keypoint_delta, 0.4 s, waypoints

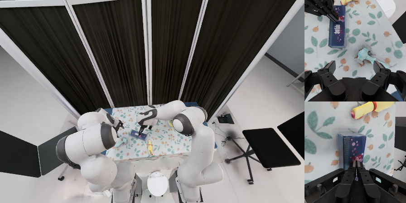R -136 1074 475, -37 85 -38, -24 -48 -84, 1. L -311 1018 461, 36 92 -11, -35 2 -94, 85. Camera 1133, -1 77 64, 100 2 0

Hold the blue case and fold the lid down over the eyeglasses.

R498501483504501502505506510 L497492500497499492499502501
